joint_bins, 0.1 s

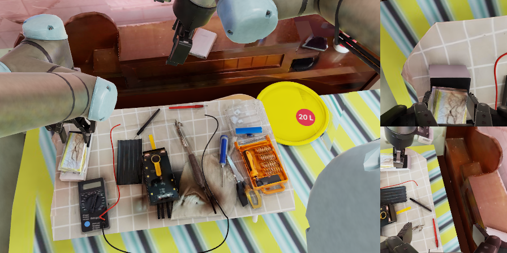R joints 98 -77 105 -123 -73 109, 531 -18 243, 5 30 -95, 98 -18 0, 88. L joints 67 -65 120 -125 -96 166, 413 246 37, -36 4 -93, -12 -99 1, 54. Camera 70 -3 840, 41 -6 -91, -7 -100 3

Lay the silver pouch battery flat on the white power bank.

128 128 128 128 128 128 255 128 128 128 128 128 128 255
